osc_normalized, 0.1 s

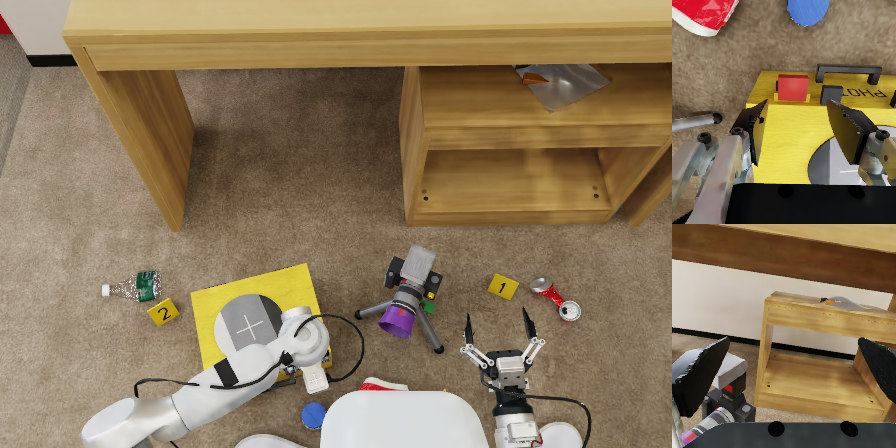R 371 -228 520, 100 5 7, 4 -99 13, 98. L 352 131 208, 13 3 -99, -26 96 0, 51. Camera -8 50 1581, 47 1 -88, 0 -100 -1

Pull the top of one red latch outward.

[0.000, 0.000, 0.000, 0.000, 0.000, 0.000, -1.00, 0.005, -0.008, -0.063, -0.019, 0.049, 0.002, -0.02]
